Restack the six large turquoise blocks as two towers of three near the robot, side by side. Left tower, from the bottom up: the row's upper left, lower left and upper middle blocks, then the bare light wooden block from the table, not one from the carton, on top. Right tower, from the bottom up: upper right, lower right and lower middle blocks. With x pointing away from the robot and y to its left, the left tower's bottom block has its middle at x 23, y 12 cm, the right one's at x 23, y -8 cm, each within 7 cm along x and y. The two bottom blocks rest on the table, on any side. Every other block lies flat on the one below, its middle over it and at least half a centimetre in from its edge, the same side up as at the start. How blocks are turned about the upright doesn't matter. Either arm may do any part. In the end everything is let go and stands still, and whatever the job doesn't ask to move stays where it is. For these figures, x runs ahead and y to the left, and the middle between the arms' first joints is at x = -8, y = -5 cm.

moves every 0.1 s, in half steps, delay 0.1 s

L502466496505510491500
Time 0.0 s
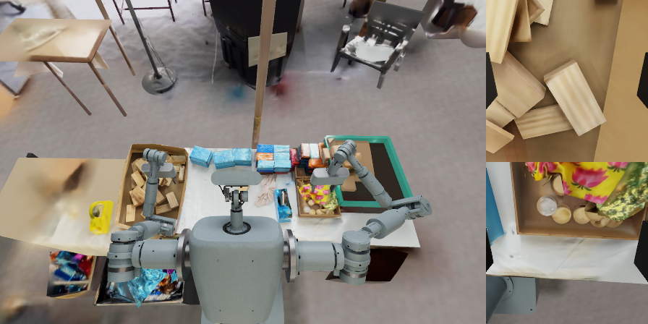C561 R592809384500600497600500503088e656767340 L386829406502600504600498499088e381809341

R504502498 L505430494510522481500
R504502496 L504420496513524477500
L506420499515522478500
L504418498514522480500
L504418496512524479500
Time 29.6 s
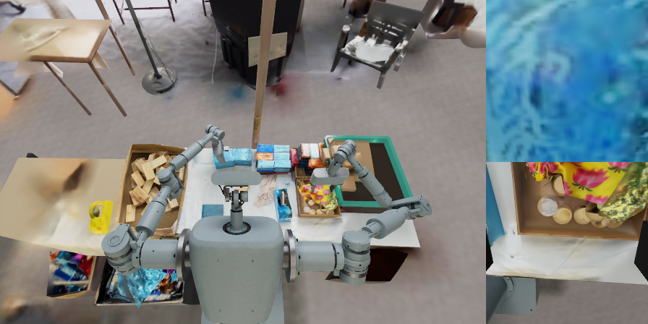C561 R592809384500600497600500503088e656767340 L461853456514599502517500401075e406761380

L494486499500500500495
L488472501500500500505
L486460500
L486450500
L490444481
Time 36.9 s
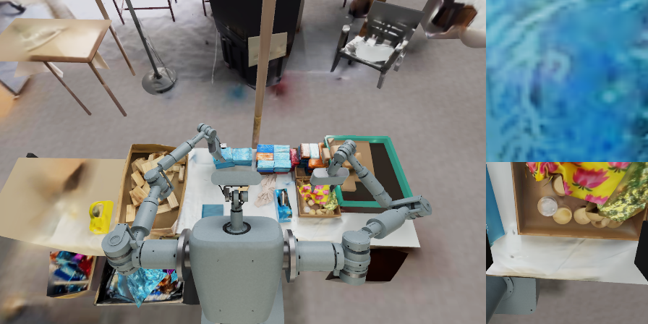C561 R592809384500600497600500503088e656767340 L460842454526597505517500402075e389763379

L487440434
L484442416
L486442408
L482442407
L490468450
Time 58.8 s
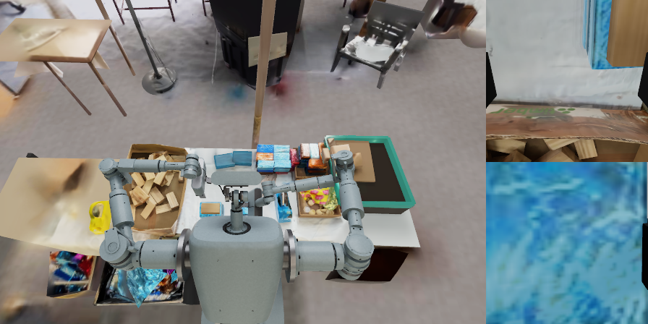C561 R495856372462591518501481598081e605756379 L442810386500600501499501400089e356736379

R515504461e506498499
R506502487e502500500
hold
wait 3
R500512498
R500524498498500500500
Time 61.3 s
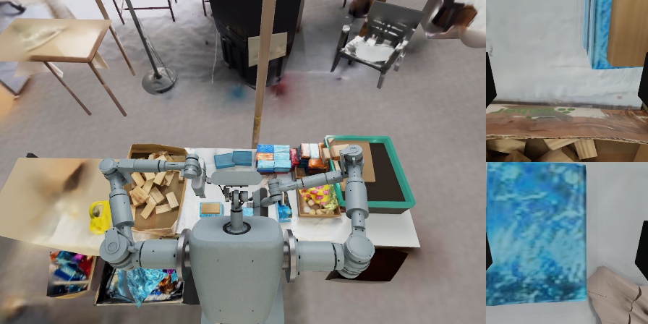C561 R500846372462591516500483599089e610746380 L442810386500600501499501400089e356736379

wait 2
R499500508e498500500
R495504526502500498500e494502501
R488508551502500496500e486504502
R485508577503500494500e481504504
R481508594505500493500e475506505
R479508608505500494500e471508505
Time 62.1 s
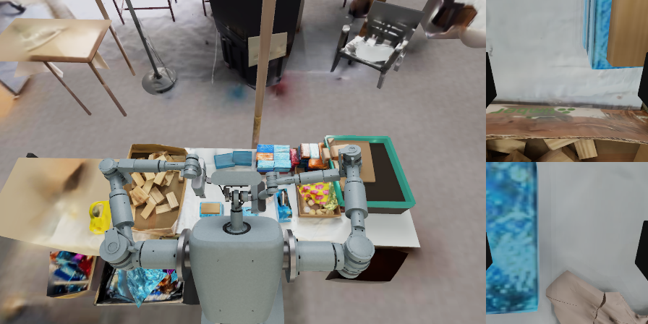C561 R497848391466592519499480598089e606747381 L442810386500600501499501400089e356736379

R480506619502500496500e469508505
R484502623500500496500e465508504
R485498629e461508506
R489496628e459508503
R492492620e459508503
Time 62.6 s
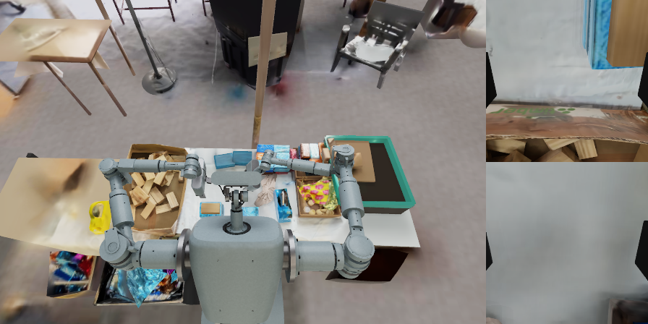C561 R493848425468593519497479598089e597749382 L442810386500600501499501400089e356736379

R497490614500500502500e459508503
R504490609500500504500e464506502
R505490593499500506500e466506500
R509492580499500506500e470506501
R510494568499502506500e474504499
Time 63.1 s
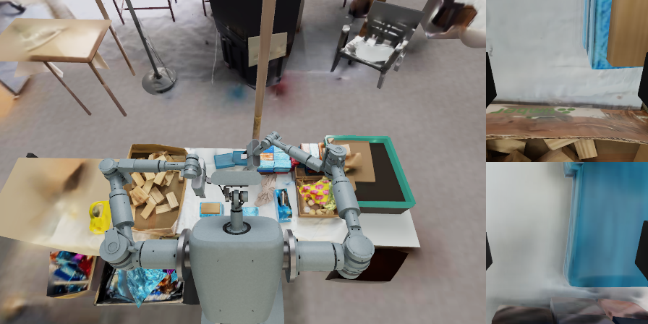C561 R495846449465592519497479598089e589750382 L442810386500600501499501400089e356736379

R508494553499502506500e478502499
R508496537502500504500e486502500
R506498521e494502499
R501500508e496502500
hold
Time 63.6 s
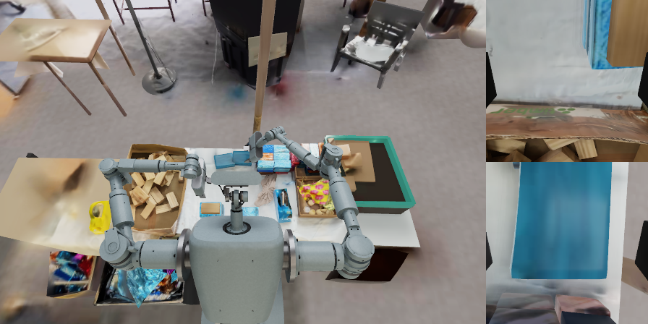C561 R496845458462590519498478598089e585751382 L442810386500600501499501400089e356736379

hold
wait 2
R496510500500504502500
R490520501498508502500
R486526500498508500500
R486524500500506500500
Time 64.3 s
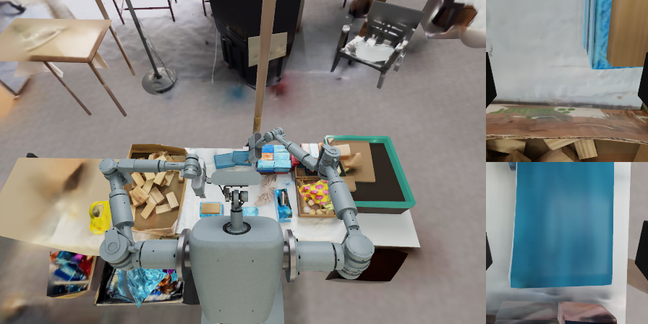C561 R494849458462590520503479598089e582753381 L442810386500600501499501400089e356736379

R492514499
R494516501
R491522505
R489526505
R487526505
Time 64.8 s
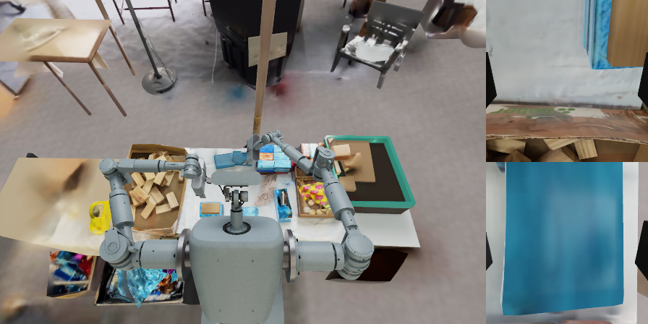C561 R492854459463590521504479598089e577756380 L442810386500600501499501400089e356736379

R488524503
R488524503
R489526505
R487526505
R492514501500500500494
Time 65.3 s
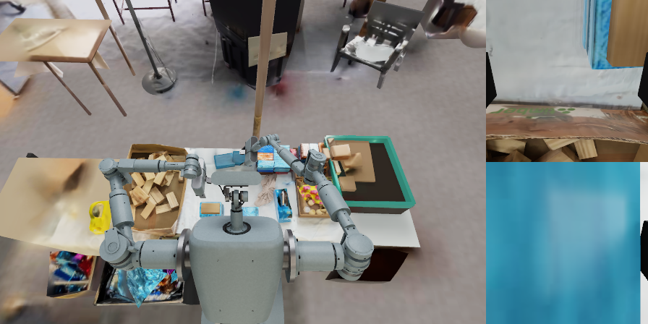C561 R490861461463590521504479598089e569759378 L442810386500600501499501400089e356736379

R498502500500502500494
R500500500500500502487
R500500500500500500487
R500500500500500500487
R498500500500500500494
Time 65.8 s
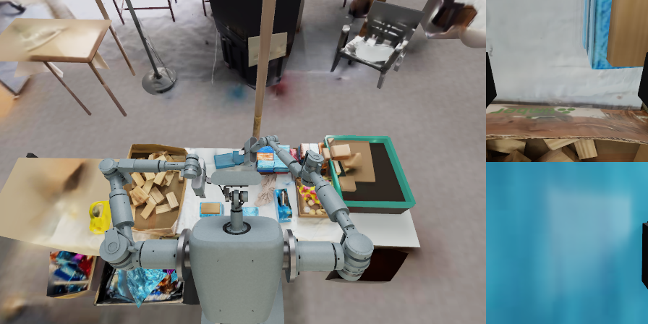C561 R489861460462590521504479598082e567759378 L442810386500600501499501400089e356736379

R500500502500500500494
R506486501500500500494
R512472499500500500504
R514458500
R518448504
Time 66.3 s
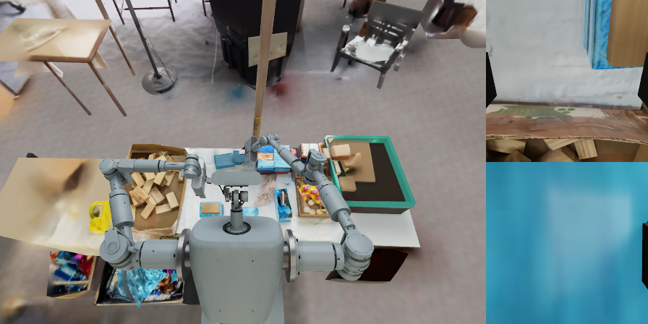C561 R491855460462590520504480598082e573756380 L442810386500600501499501400089e356736379

R502444482
R490440463
R495466477
R498492496
hold
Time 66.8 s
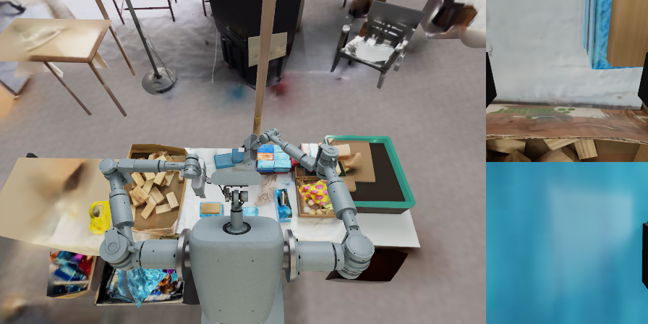C561 R489845455462590521504479598082e582751382 L442810386500600501499501400089e356736379

hold
hold
R498498498e500498500
R494500483e506498501
R492500465498500496500e512498501
R488500444499498494500e514496502
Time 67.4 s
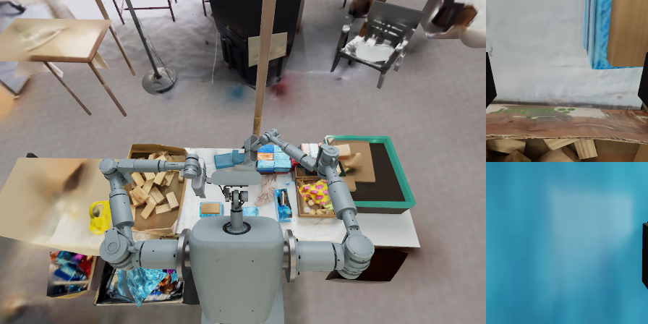C561 R489846451463591520504480598082e584751382 L442810386500600501499501400089e356736379

R486500430501496494500e522494503
R489502416501496494500e526494501
R493502403501496494500e528492501
R496500391501496494500e530490501
R503498384502498496500e532490500
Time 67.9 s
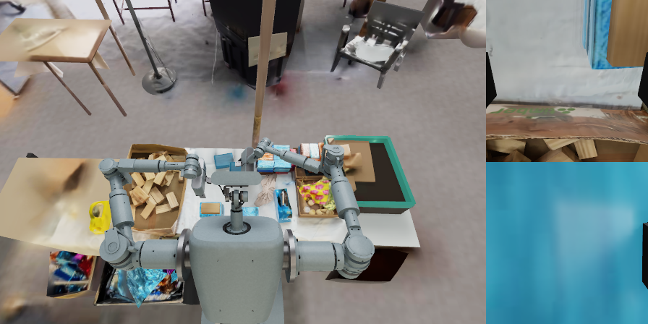C561 R486846426468593519501480598082e591749382 L442810386500600501499501400089e356736379

R508498376e534490500
R516496375502498498500e532490500
R521492374502496500500e532490498
R523490374502496504500e532490498
R525488384500498504500e530490497
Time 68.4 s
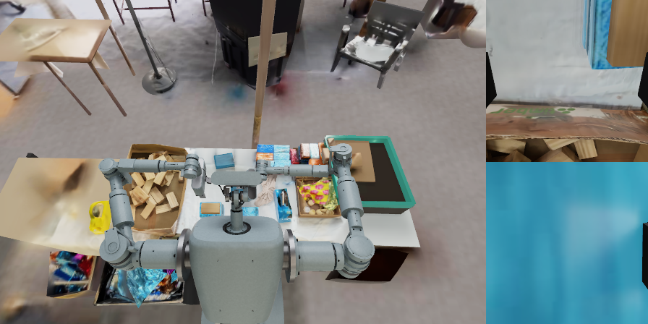C561 R490844392467592521500478598082e599746382 L442810386500600501499501400089e356736379

R526486394499500506500e527492497
R525484408499500508500e525492497
R521484424499498506500e518492498
R517488444498500504500e512496499
R510494467e508498499
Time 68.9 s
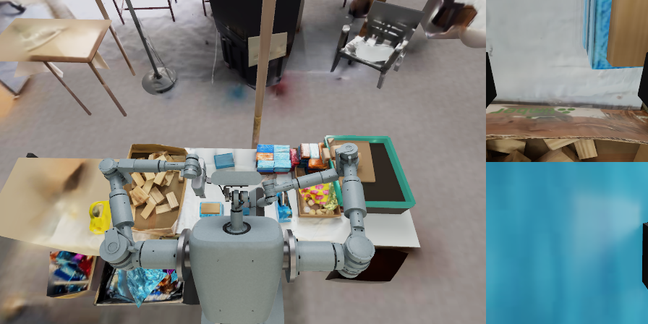C561 R496841369462591519501480598082e605745382 L442810386500600501499501400089e356736379

R505498491e502498500
hold
hold
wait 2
R498512500
R498524500
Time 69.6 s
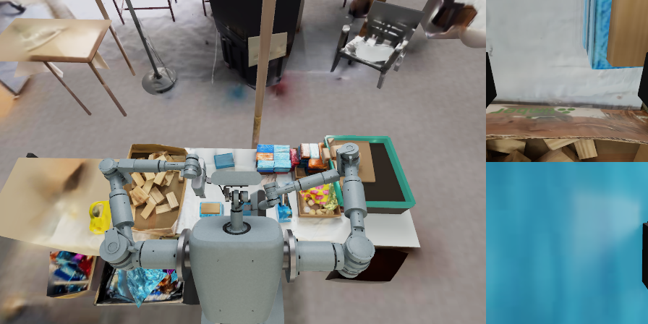C561 R497841367462590519501479598082e606745381 L442810386500600501499501400089e356736379

R500528500
R500528500
R500528498
R500528500
R500520500
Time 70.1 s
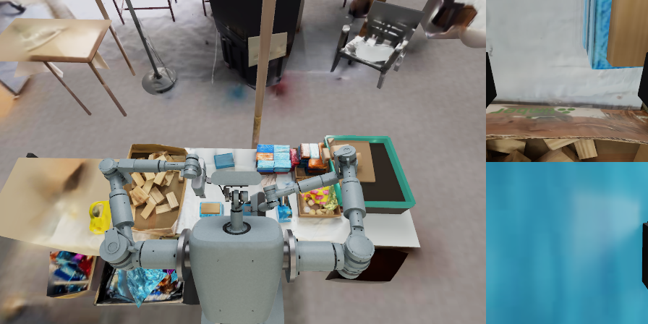C561 R497849368462591519501480598082e605749380 L442810386500600501499501400089e356736379

R500514500
R500512498
R500506500502500500514
R500502500502500500507
hold
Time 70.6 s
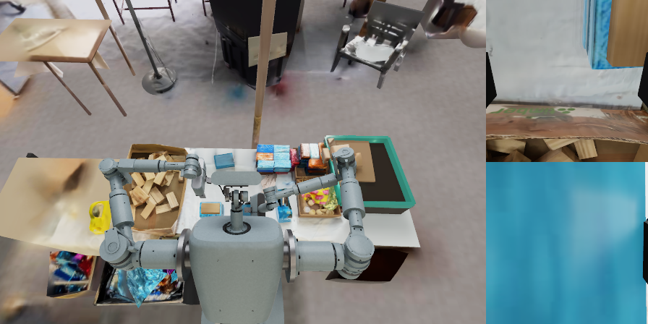C561 R497851368462590520501479598089e606750380 L442810386500600501499501400089e356736379

hold
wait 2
R515460492
R534418482
R536410500
R535416524e544412501
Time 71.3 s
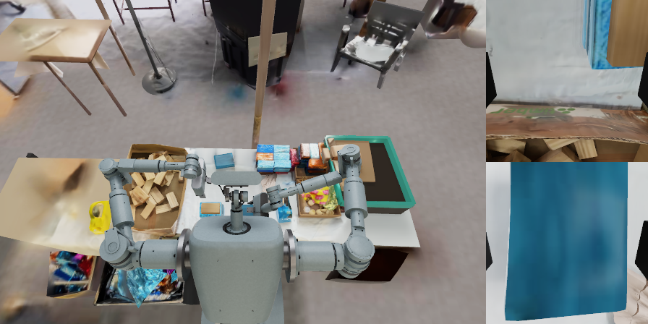C561 R502838365462591519501480598089e611741380 L442810386500600501499501400089e356736379

R556428537495500493500e553398494
R579436547489500487500
R587438552488504484500
R587438550488504484500
R585438550487504486500
